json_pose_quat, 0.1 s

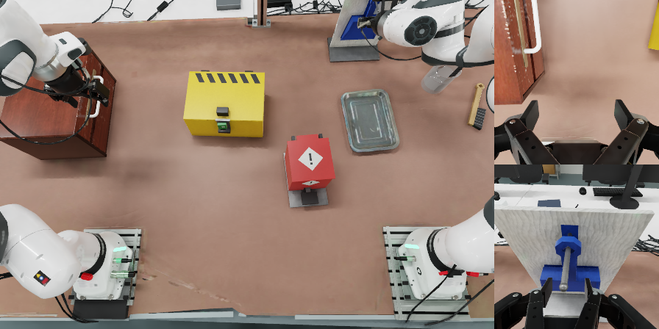R 767 -398 203, 76 1 -65, 1 -100 -1, 50. L 404 484 303, 0 0 -100, -1 -100 0, 88. Camera -39 5 1038, 32 4 -95, -1 -100 -5
{"right": {"position": [0.767, -0.398, 0.203], "rotation": [0.005, -0.908, -0.004, -0.419], "gripper": 0.050}, "left": {"position": [0.404, 0.484, 0.303], "rotation": [0.001, 1.000, -0.004, 0.002], "gripper": 0.088}}

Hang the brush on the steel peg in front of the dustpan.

{"right": {"position": [0.711, -0.401, 0.213], "rotation": [-0.001, -0.911, 0.003, -0.412]}, "left": {"position": [0.404, 0.483, 0.304]}}
